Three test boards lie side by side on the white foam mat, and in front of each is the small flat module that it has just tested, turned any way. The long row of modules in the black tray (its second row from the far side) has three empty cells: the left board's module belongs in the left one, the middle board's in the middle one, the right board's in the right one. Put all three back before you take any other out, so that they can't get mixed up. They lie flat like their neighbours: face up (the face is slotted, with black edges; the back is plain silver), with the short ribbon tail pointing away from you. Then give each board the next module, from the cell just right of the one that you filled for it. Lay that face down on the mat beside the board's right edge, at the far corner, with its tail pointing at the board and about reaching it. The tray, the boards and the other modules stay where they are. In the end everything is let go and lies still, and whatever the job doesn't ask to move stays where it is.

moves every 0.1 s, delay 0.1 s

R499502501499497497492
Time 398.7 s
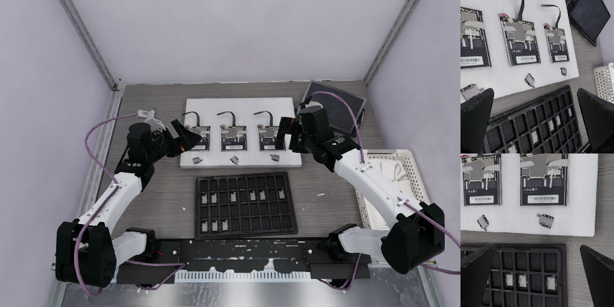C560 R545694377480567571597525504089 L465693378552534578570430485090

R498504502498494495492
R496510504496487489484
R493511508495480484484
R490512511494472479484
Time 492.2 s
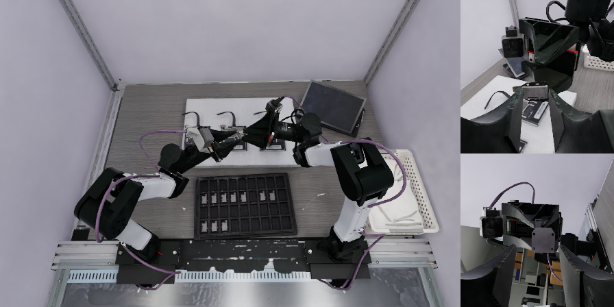C560 R506678374402488515489599510044 L504677371586473543547511413028

R493503502499500499500
R495503501
R498504502
R500504502
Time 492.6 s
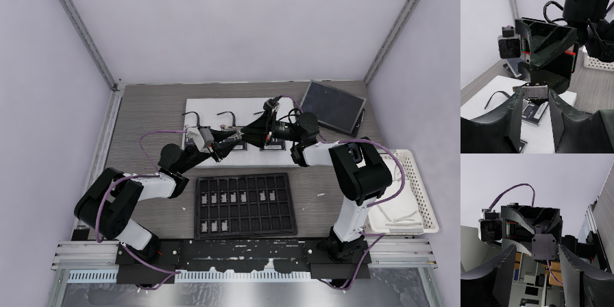C560 R504677374402487515489599511044 L504677371586473543547511413028

R500504501
R500504501
R500503501
R500503501
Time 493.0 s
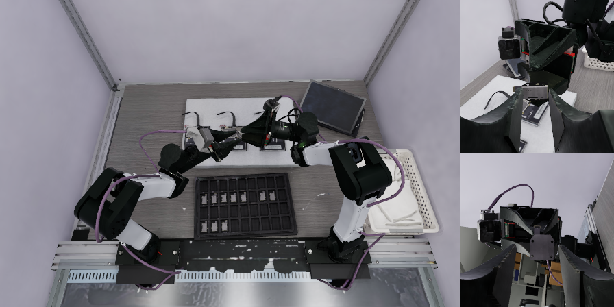C560 R504678374402488515489599510044 L504677371586473543547511413028

hold
hold
hold
hold
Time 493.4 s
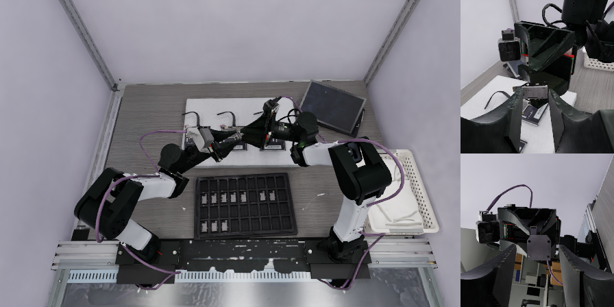C560 R504679374402489515490599509044 L504677371586473543547511413028

R500499500500500500492
R500499500500500500492
R500499500500500500484
R500499500500500500484
R500499500500500500484
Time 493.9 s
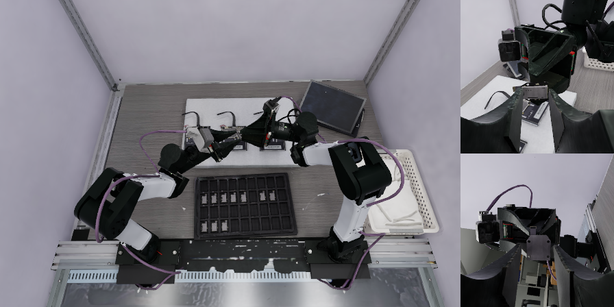C560 R504679374402489515490599508029 L504677371586473543547511413028

R500498500501500501489
R500498499501500501490
R500498499501500501492
R500498500501500500492
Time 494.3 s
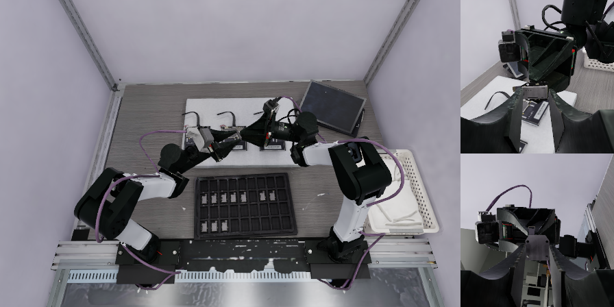C560 R504679375402489515490599508024 L504677371586473543547511413028

hold
hold
hold
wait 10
L500500500500500500514
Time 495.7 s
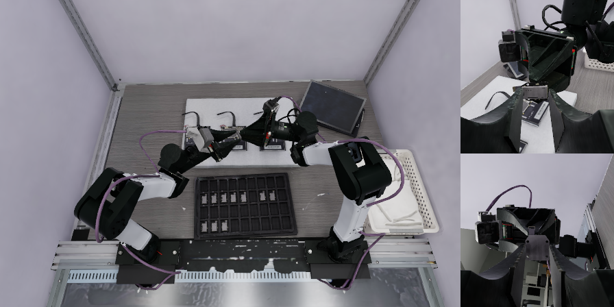C560 R504679375402489515490599508024 L504677371586473543548511413028

L500500500500500500506
hold
hold
R501501498
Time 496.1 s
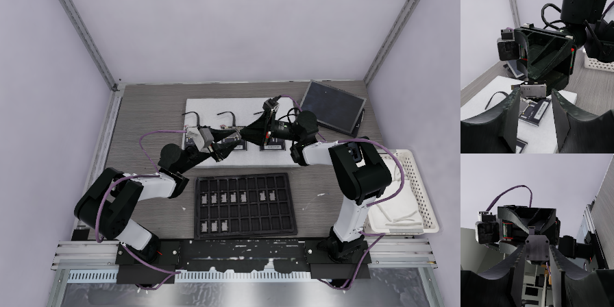C560 R504678375402489515490599510024 L504677371586473543548511413033

R501501498
R501501498
R501501498 L495500497
R501501498 L491500495
R503501498 L484500490
R506502497 L477502487
R507504501501502498490 L478500484500500500500
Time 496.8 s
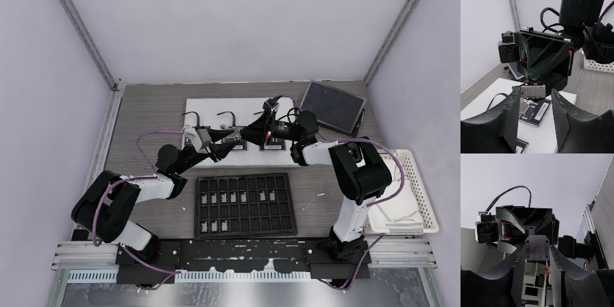C560 R504678375402489515490599510024 L501675370586471543547512413033

R507508504504503496490 L483496481502501499500
R508514513511505491490 L484487470506503498500
R510522520516507486490 L480480461509503497500
R512529530523509479490 L473468449515503496500
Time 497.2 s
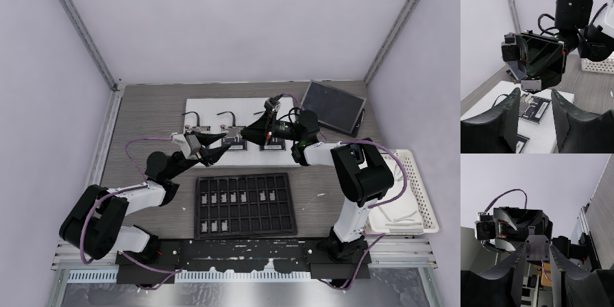C560 R505679375402491516494598517024 L496671363586467540547516413033

R512530537529509474490 L469459442518504496500
R511532540533507470490 L471464444517504498500
R511536539534504467490 L475473451514504500500
R512542536532500464490 L485492468505503503500
